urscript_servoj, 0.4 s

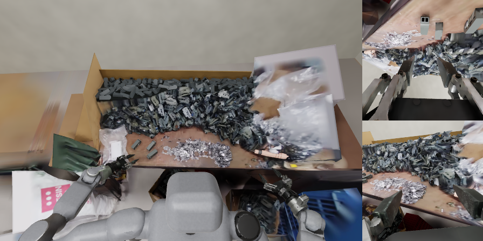R joints -138 58 96 117 62 0 -48, 293 -445 243, 88 38 -27, 39 -92 -2, 88. L joints -20 11 80 -109 118 3 -32, 417 323 141, 61 -62 -50, 71 70 0, 41. Camera -104 38 1316, 57 0 -82, 0 -100 1
servoj([-2.4052, 1.0185, 1.6716, 2.0452, 1.0767, -0.0025, -0.8334]) # right
rq_move(0) # right
servoj([-0.3547, 0.1930, 1.3960, -1.9100, 2.0646, 0.0483, -0.5622]) # left
rq_move(136) # left

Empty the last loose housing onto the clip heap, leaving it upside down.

halt
